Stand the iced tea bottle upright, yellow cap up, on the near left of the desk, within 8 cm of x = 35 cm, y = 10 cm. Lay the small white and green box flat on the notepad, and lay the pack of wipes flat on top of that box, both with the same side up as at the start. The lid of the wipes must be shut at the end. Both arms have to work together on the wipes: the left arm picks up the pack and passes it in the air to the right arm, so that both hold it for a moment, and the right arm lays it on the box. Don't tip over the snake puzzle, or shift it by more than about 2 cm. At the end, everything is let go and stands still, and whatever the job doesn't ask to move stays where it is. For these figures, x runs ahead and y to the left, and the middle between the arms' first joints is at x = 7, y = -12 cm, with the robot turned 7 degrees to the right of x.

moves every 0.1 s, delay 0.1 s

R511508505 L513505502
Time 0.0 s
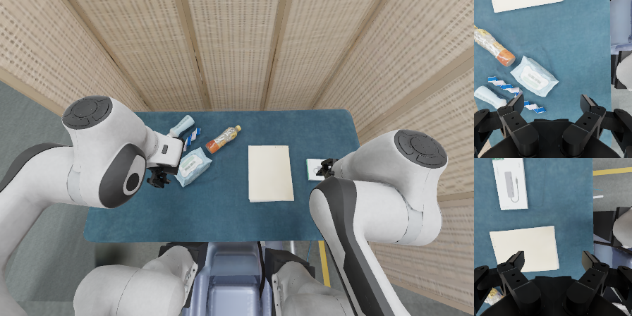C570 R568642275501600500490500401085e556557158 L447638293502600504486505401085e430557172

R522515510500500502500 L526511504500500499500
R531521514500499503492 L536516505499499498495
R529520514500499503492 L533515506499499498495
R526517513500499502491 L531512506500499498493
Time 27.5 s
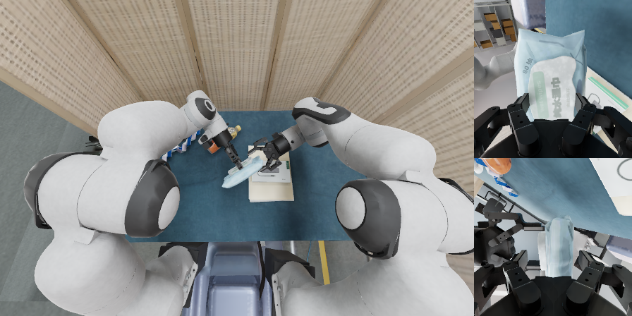C570 R516676309416527453554547430074e571577253 L505676306553547430497584554067e449570261

R497500498500500500460
R499500499500500500460
R500499500500500500460
R500500500500500500460
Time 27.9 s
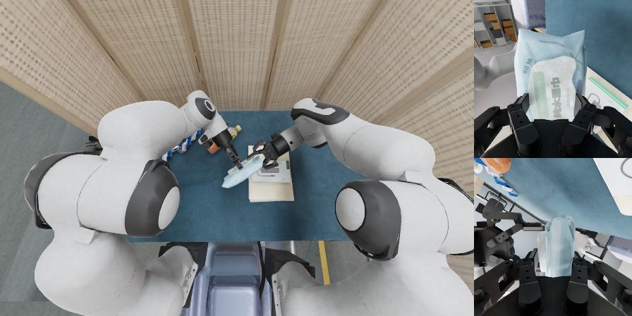C570 R515676308416527453554547430042e571576253 L505676306553547430497584554067e449570261

R499499500500500500461
R499499500500500500461
R499499500500500500461
hold
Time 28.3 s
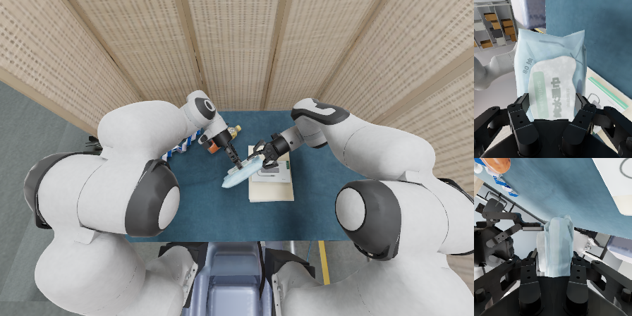C570 R515676308416527453554547430040e571576252 L505676306553547430497584554067e449570261

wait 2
L500500499500500500518
L500500500500500500518
L500500500500500500518
L499501500500499500512
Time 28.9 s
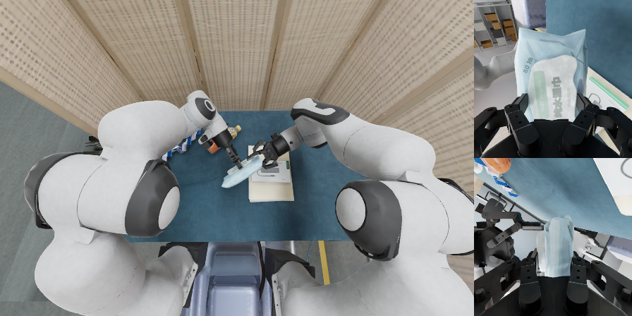C570 R515676308416527453554547430040e571576252 L505676306553547429497584554082e449570261

R502499500 L490494511
R502499500 L482487521
R511502500508501501490 L478482526501502499500
R520505501515502501490 L481486524502503499500
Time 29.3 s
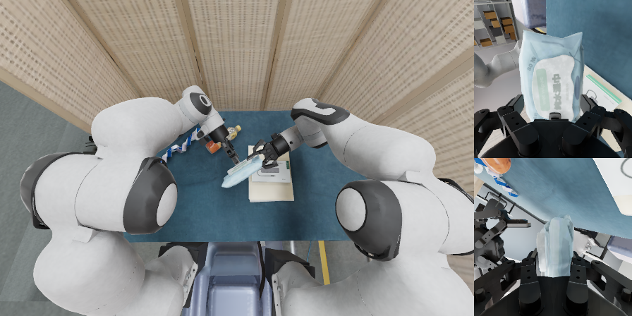C570 R516677308416527454554549431040e572576252 L501672311554547431497584554085e448570262

R526506500517503501490 L489494514507507497500
R522506499517501502490 L493498508512511495500
R518508500517501501490 L495498504514513495500
R518507500517502501490 L495498504514512495500
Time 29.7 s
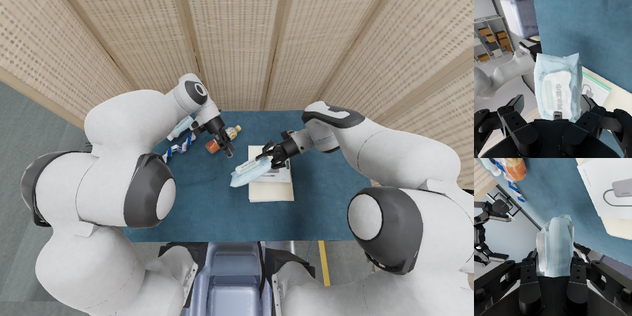C570 R525679309414535464550566444039e574572247 L496669317549553431509576564085e447571263

R519505500517502501490 L494498504513513495500
R519505500517502502490 L493499504512513495500
R518506501517502502490 L494500505512514495500
R518506501517502501490 L494499505512514495500
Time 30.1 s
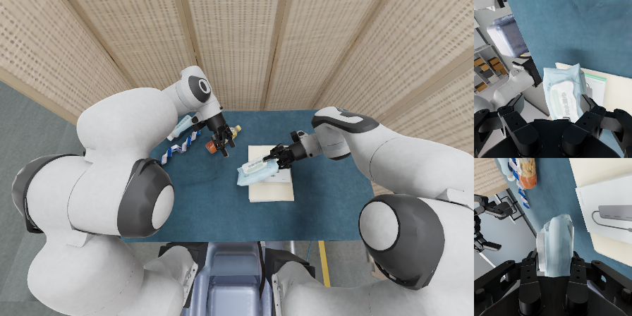C570 R534681310411541478546581464039e576568243 L494668319539563433531559575085e447569260

R520505501518502501490 L493498505511514495500
R519504501518502501490 L493498505511515495500
R520506500517502502490 L493499505511515496500
R521507500517502501490 L494499505511515496500
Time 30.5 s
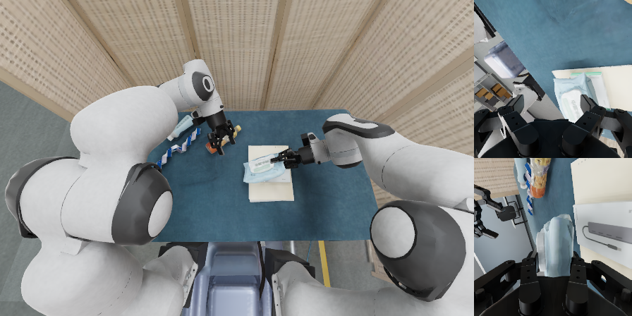C570 R542684310410543491544589485039e578566240 L492667321530572437551543574085e448567258

R521508501514501501490 L494499504509515496500
R518509501510501501490 L493500503507513497500
R513508502507500501490 L494500503506510498500
R508511502504500501490 L496499503505508499500
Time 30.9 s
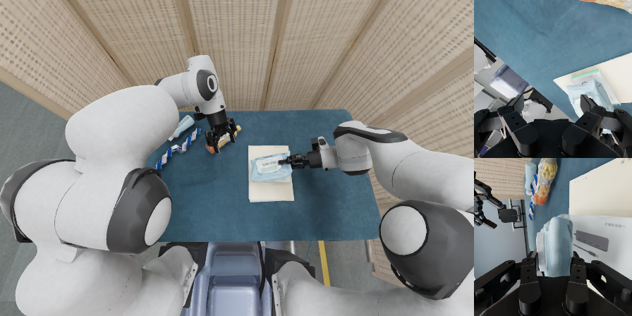C570 R550687311409542500542591499039e581567239 L490666323523577441567532567085e448566256

R505511501 L497499501504506499500
R503510501 L497501501503505499500
R503508501 L497501501502504499500
R503507501 L497500501502504499500
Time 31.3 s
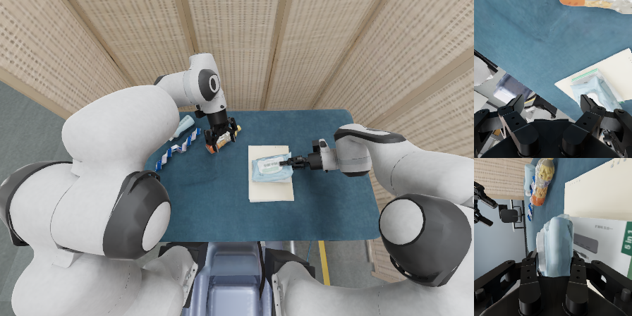C570 R551690311409542500542591500039e583569241 L489666323520579442572529564085e448565255

R503508500 L498500501502505499500
R503509500 L497500502502505500500
R503507501 L498500501502503500500
R502504501
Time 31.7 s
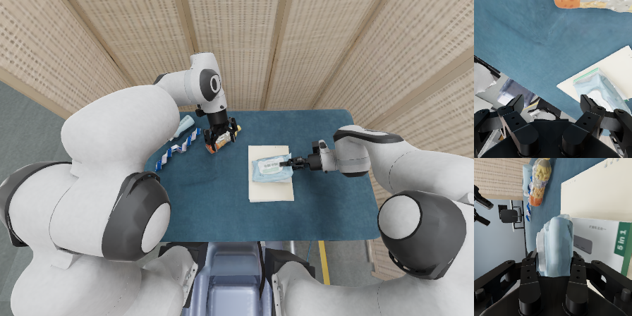C570 R552693311409542500542591500039e584571242 L488666324517580443576526560085e448565255

R501502501
hold
hold
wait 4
R499500499500500499514 L497499502503507499500
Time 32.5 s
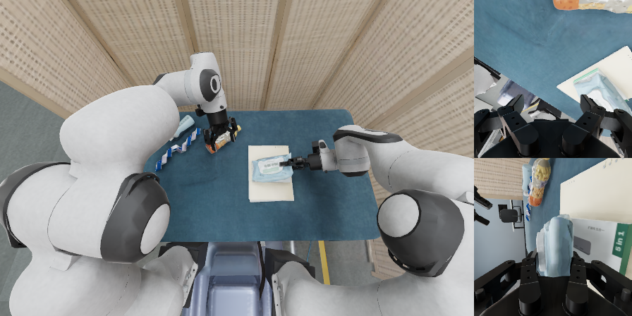C570 R552693311409542500542591500039e584571243 L488666324517581444576526560085e448565255

R497499500500500499513 L495499504506515497500
R496502499500500498527 L495497505507518497500
R496503499499500498520 L495498504507517497500
R499505499499501496521 L493498504507517498500
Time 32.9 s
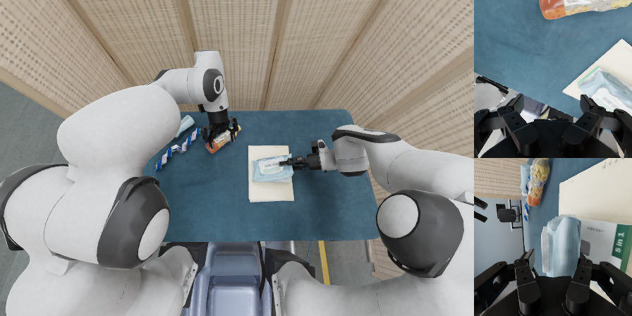C570 R551694311410544500544590500059e584571243 L486665325509585448588518544085e449564253

R501505500500501494512 L493499504506518498500
R503507498500500492514 L494498504505518498500
R505507498499500491506 L494499505505518498500
R509509499499500491500 L493498504505518499500
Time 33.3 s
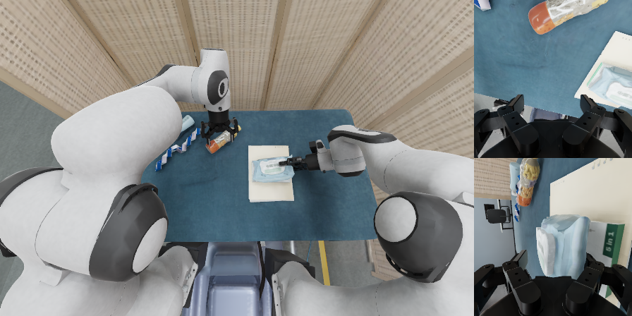C570 R552697311415552500552585500078e582570242 L484664327498589455597512520085e449562251

R511508499499500491500 L494498503504518499500
R511507498499500491500 L495498503503518499500
R511505498500500490500 L493499505503518499500
R511502498500500489500 L492499505503519500500
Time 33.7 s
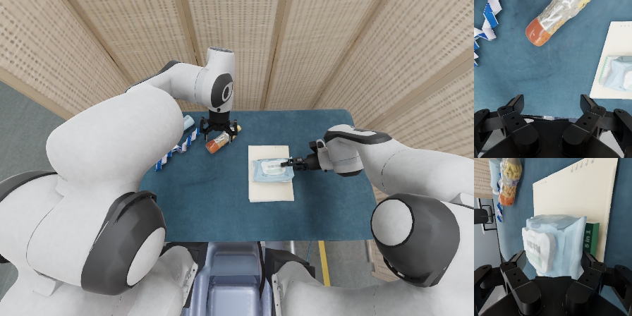C570 R557701312423563500563577500080e579568241 L481664329489592462599509493085e449561249

R512501498499500489500 L494498504503519501500
R511492498499500487505 L495498503502518501500
R509488497499501486505 L495498503502516501500
R504487497500501490500 L495499502501510500500
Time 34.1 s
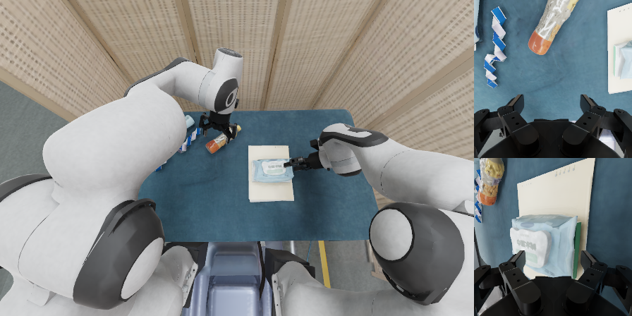C570 R563701312435576500576565500083e576565238 L478663331478593470593511466085e449560247

R501491496499500494500 L497500502500507500500
R504495497499500495500 L498500502500507501500
R504493498499500495500 L498500502500506501500
R501490499500501495500 L499500501500505500500
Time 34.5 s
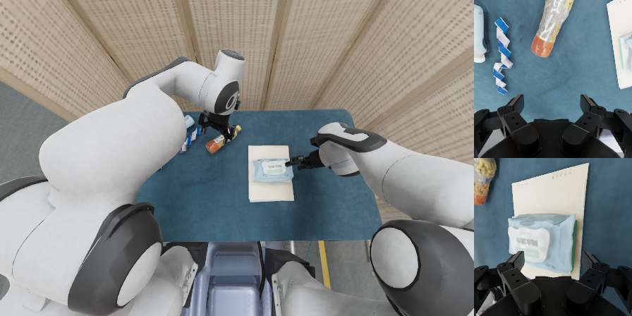C570 R565697312443582500582557500085e572561233 L477662332474593473589511455085e449559246

R501493498500501495500 L498500501500505500500
R502494497500500495500 L498499501501505501500
R501494497499500496500 L499499501501504501500
R501496498
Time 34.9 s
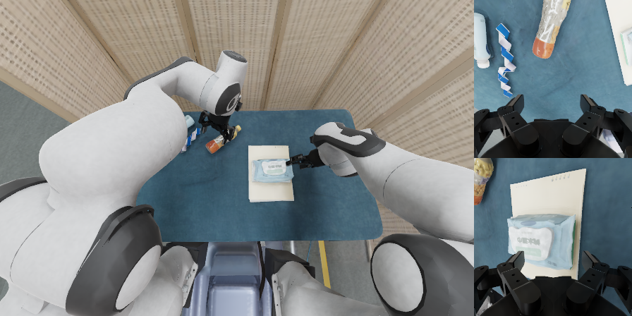C570 R565694312449586500586551500085e570558230 L476662332472593476585512449085e449559245

R500499498
R500500498
R499500498
hold
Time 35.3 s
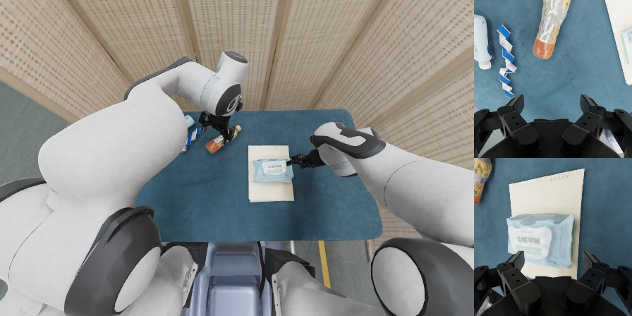C570 R565693311450587500587550500085e569558228 L476662332471593476584513448085e450560246

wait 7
R504488500 L501510507499503499500
R509476500 L503520514498506498500
R513469500 L504527519497507498500
R513472499 L504525520497507499500
R514477499 L503520519498507498500
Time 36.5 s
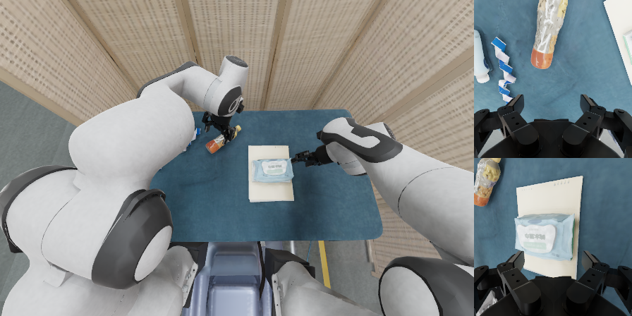C570 R569684311450587501587550500085e568555223 L477671337472593476580509441085e451564252

R516476499 L503521519498508498500
R519476499 L503523518498508498500
R520478499 L504523518498507498500
R519482500 L505520517498507498500
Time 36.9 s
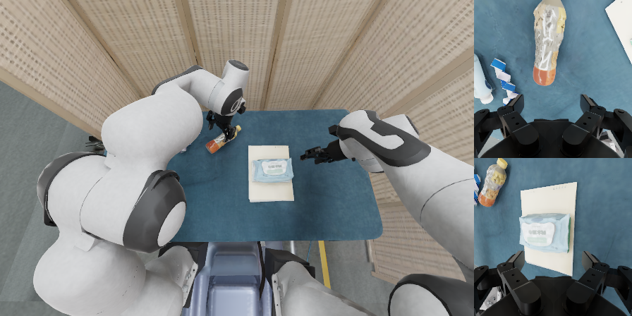C570 R576674311450587501587550500085e569553218 L479680345472593476573505432085e454570260

R517485500 L502516515498506499500
R513488499 L502513512498504499500
R507494499 L502507506
R506495500 L501504505
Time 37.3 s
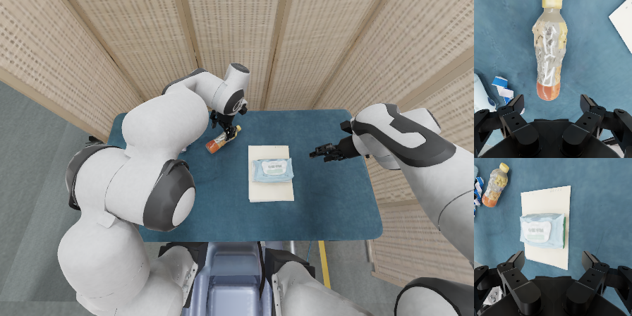C570 R582667311450587500587550500085e569553216 L480688350472593476567501426085e455577266

R507495500 L501504505500501500500
R509493500 L502507506499502500500
R507494499 L501508505
R506495499 L501505505500501499500
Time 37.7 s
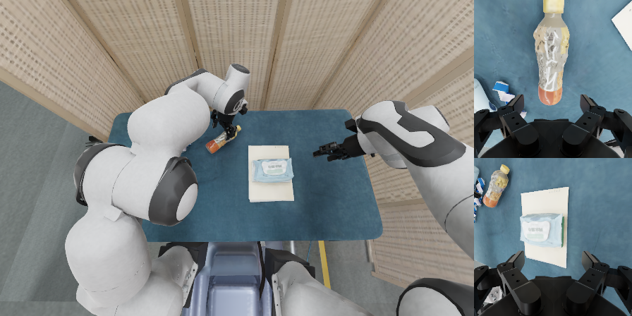C570 R584665311450587500587550499085e570553216 L480690352471593476566501425085e456579268

R506496500 L501503504
R507495500 L501504505500501499500
R504497500 L501505503
R502499500 L501503502
